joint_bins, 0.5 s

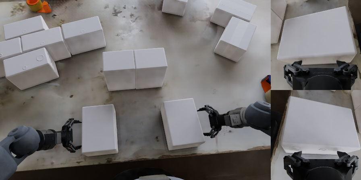R joints -143 -3 70 114 16 0 -36, 326 -276 74, 20 49 -85, 96 5 26, 102. L joints 150 -7 -77 -118 -15 4 36, 316 275 75, 25 -48 -84, -96 -2 -27, 102. Camera 94 46 996, 42 -3 -91, -8 -100 0

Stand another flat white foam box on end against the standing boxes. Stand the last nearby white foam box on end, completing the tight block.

123 116 127 137 136 116 143 255 130 140 133 121 120 139 114 255
